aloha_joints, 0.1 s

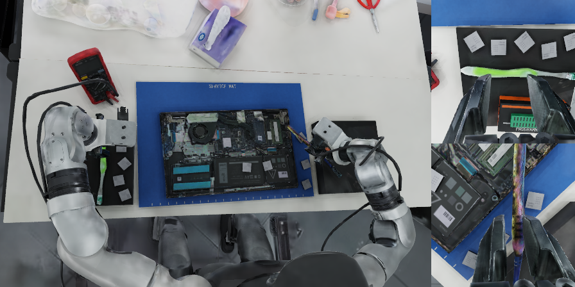R joints -49 -64 27 -6 21 67 59, 306 -207 74, 26 32 -91, 75 -66 -1, 14. L joints -85 78 -84 42 -29 -15 -86, 295 289 125, -2 -25 -97, -100 0 2, 34. Camera 150 200 858, 20 -20 -96, -3 -98 19
[-1.489, 1.368, -1.471, 0.734, -0.502, -0.254, -1.503, 0.40, -0.850, -1.122, 0.479, -0.102, 0.360, 1.165, 1.037, 0.17]

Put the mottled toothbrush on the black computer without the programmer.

[-1.489, 1.368, -1.471, 0.734, -0.502, -0.254, -1.503, 0.41, -0.779, -1.141, 0.332, -0.094, 0.403, 1.286, 0.957, 0.00]
